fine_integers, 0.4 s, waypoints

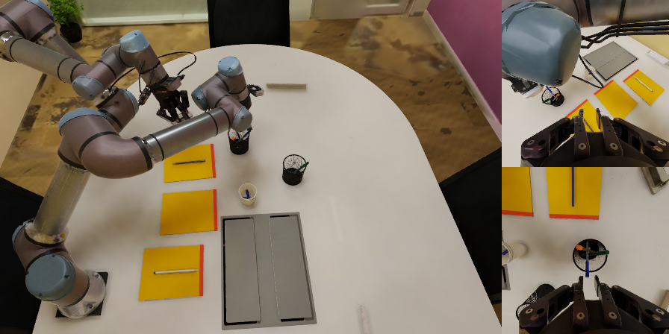R 588 312 151, 21 2 -98, -9 100 0, 26. L 354 224 286, 36 -26 -90, -59 -81 0, 28. Camera 547 -559 1142, 3 56 -83, 100 -6 0
58832,31226,15108,-1253,29292,182,2633,35431,22382,28578,27886,-9022,6477,2809

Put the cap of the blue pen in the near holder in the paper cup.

58820,31026,11708,-1294,29314,174,2649,35396,22394,28579,27894,-9034,6556,2756
